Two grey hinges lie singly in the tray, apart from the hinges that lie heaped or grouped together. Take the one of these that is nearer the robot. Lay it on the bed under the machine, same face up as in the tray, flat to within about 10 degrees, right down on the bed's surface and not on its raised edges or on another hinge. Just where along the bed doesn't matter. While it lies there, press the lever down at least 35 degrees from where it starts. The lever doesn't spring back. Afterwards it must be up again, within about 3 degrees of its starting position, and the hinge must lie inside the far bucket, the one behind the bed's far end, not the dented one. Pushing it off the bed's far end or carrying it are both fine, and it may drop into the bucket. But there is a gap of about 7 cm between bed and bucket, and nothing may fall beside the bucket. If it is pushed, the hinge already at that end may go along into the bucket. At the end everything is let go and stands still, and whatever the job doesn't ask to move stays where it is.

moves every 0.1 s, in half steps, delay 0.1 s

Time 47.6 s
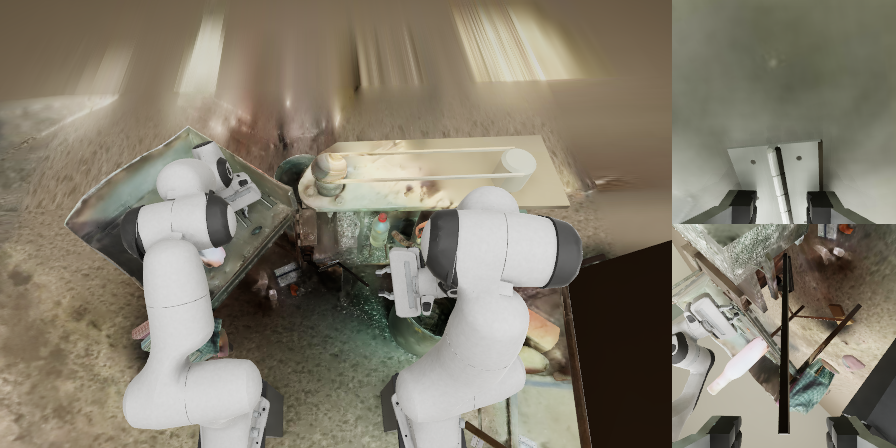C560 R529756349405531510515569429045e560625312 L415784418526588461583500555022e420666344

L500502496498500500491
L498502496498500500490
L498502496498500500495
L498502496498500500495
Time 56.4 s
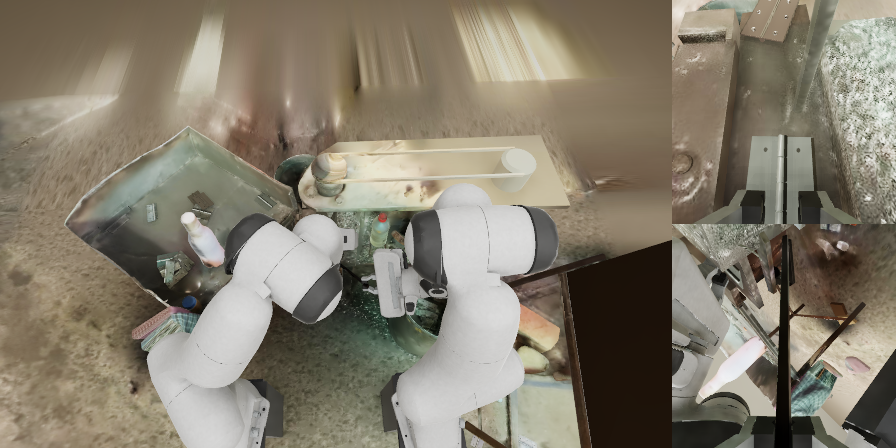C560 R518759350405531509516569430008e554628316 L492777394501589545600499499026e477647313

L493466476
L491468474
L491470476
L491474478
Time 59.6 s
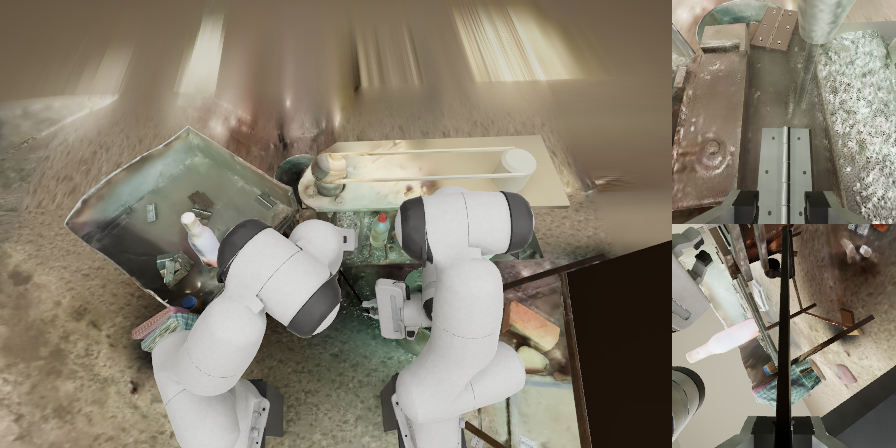C560 R519769333404524513515587454008e553638330 L491772391500590543600500499025e477642307

R503556444534494506500
R502546456528494505500
R502550456528492507500
R502552460528492507500
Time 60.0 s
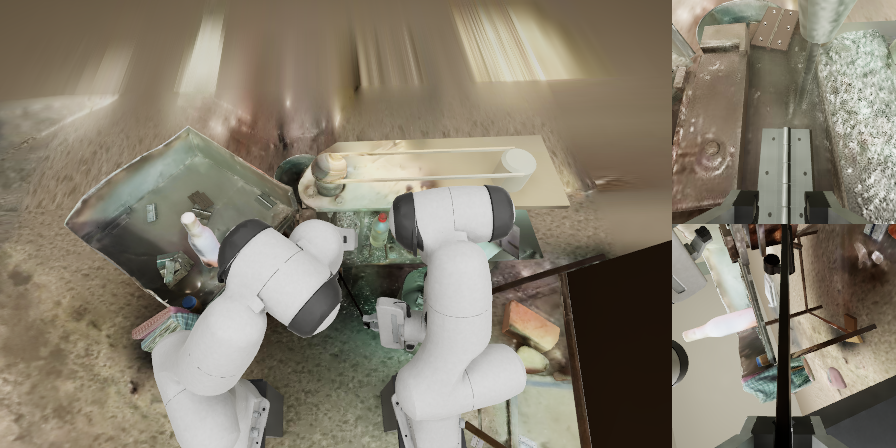C560 R519776326403520514515594468008e552649340 L491772391500590543600500499025e477643308

R502552462526490505500
R501538472520492505500
R501534478516492505500
R501530482514492505500
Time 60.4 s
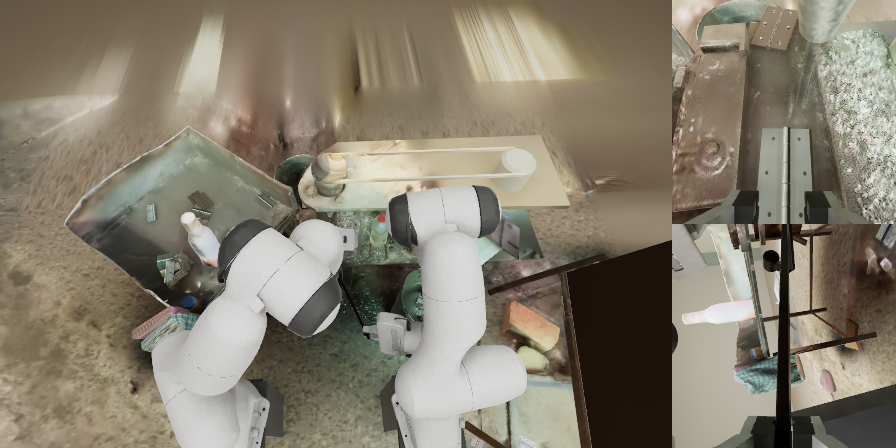C560 R519783320403517515514597482008e552661348 L491772391500590543600500499025e477643308

R501526484512490505500
R501524486510490504500
R501520488508490504500
R500518490508492504500
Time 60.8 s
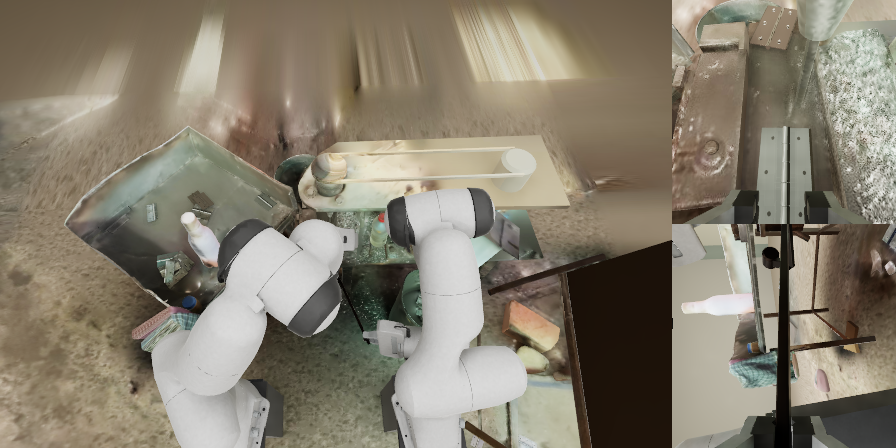C560 R519787318402516514514598488008e552667351 L491772391500590543600500499025e477643308

R500516490508492504500
R500516490508492506500
R500512492504492506500
R500506496502494506500
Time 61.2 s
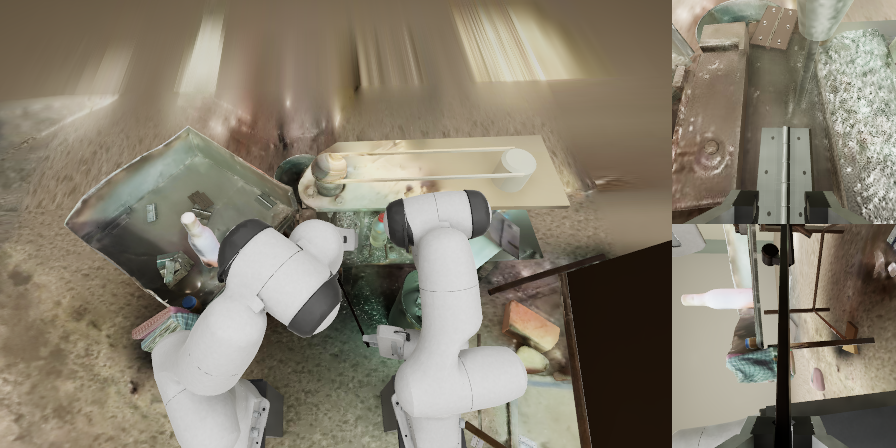C560 R520789317402515513514599493008e552671353 L491772391500590543600500499025e477643308

R500502498500494504500
R500498500498496504500
R500496500498496504500
R500494502
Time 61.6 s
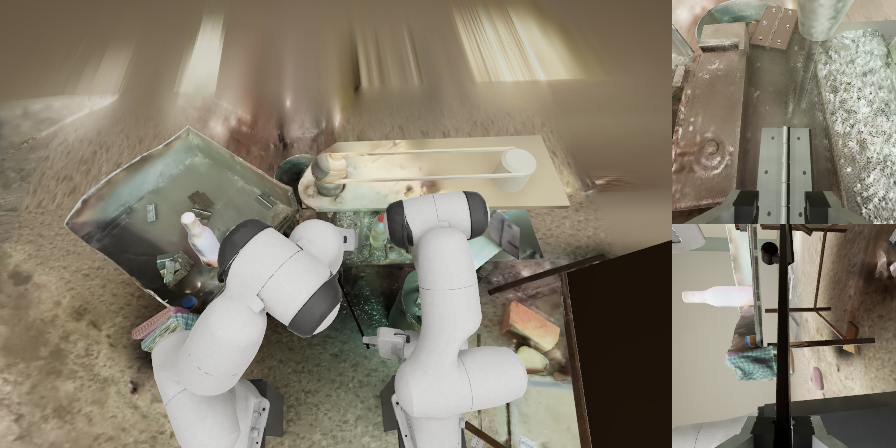C560 R520791316402514513513599494008e553674353 L491772391500590543600500499025e477643308

R500494502
R500494502
R500494502
R500494502
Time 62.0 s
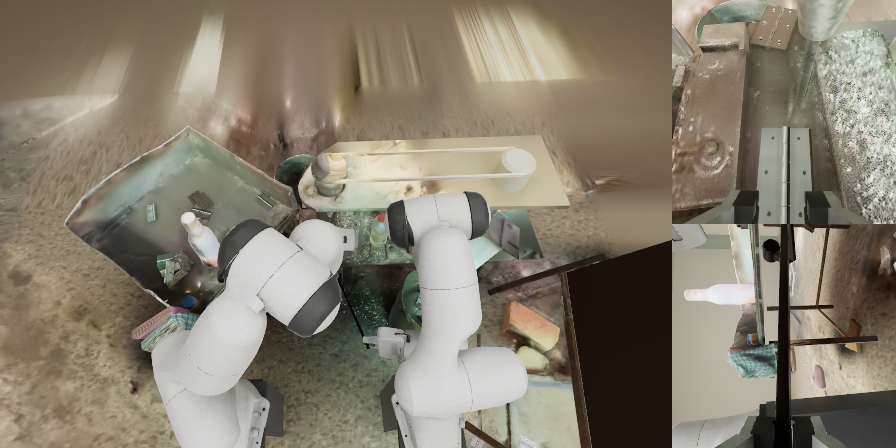C560 R520791316401512511512599494008e553674354 L491772391500590543600500499025e477643308

R500496502
R500496502
R500496502
R500496502
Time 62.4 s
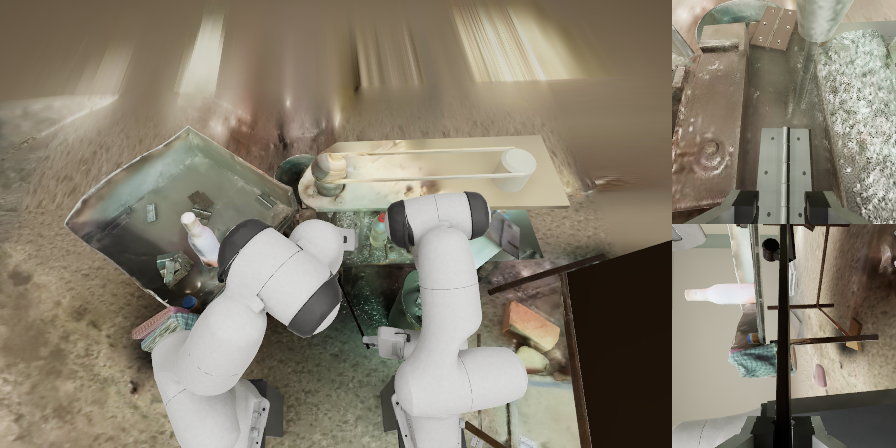C560 R520790316401512511512599494008e553674354 L491772391500590543600500499025e477643308

R499470516486504497500
R498444532474508497500
R498438538474508495500
R497422552470510495500
